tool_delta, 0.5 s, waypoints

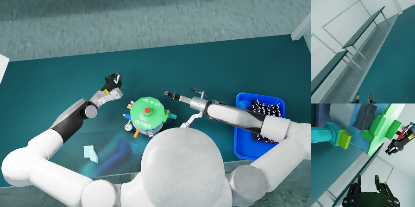R 55 1064 458, -78 41 48, -56 -80 -21, 34. L -199 1054 550, 48 27 84, 56 64 -53, 22. Camera 1260, -1 93 36, 100 1 0

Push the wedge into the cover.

R500500500500500500501 L432508538508462444499
